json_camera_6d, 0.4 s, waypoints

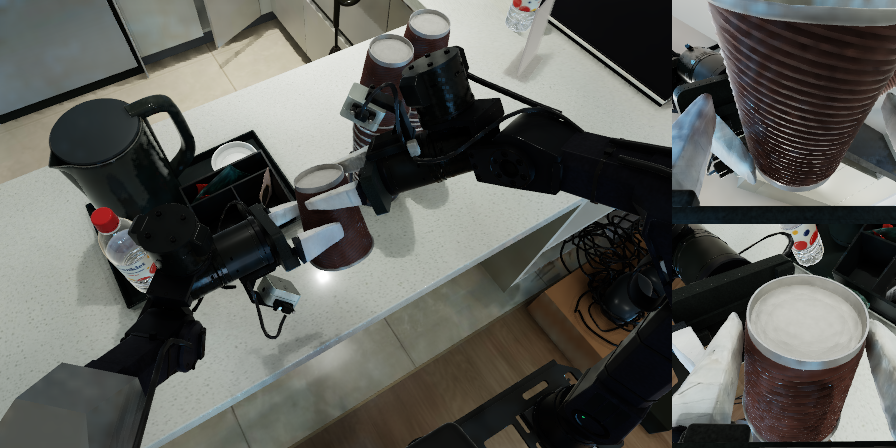R -13 -46 546, -88 25 40, 19 -59 78, 65. L -22 -8 561, 86 -44 25, -42 -35 84, 92. Camera 736, 0 -50 -87
{"right": {"position": [-0.013, -0.046, 0.546], "rotation": [-0.431, -0.768, -0.474, 0.189, -0.590, 0.785], "gripper": 0.065}, "left": {"position": [-0.022, -0.008, 0.561], "rotation": [0.279, 0.827, 0.487, -0.417, -0.353, 0.838], "gripper": 0.092}}

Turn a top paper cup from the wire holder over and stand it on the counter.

{"right": {"position": [-0.022, -0.041, 0.545], "rotation": [-0.431, -0.767, -0.476, 0.188, -0.592, 0.783], "gripper": 0.063}, "left": {"position": [-0.021, -0.009, 0.562], "rotation": [0.281, 0.826, 0.488, -0.422, -0.350, 0.836], "gripper": 0.090}}
